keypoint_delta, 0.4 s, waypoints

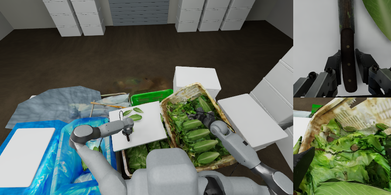R 357 952 606, -27 57 77, 94 -1 34, 100. L -200 1211 509, -13 99 8, 95 11 28, 21. Camera 1622, -1 78 62, 100 1 0

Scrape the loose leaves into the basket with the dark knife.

L521500509481497497519500519
